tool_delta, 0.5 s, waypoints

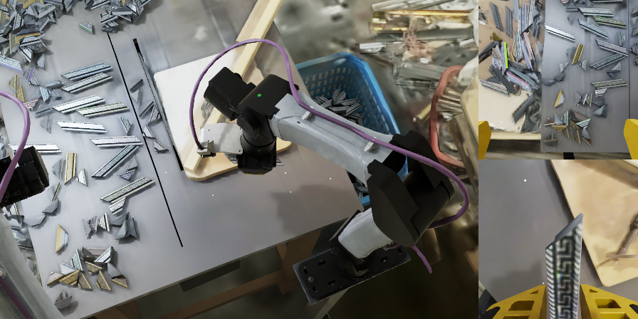R 25 1008 425, -6 100 6, 3 -6 100, 19. L -351 805 305, -18 87 46, 92 -1 38, 93. Camera 1123, 0 92 39, 100 0 0

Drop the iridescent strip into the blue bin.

R367654518487501555481 L500500500500500500501
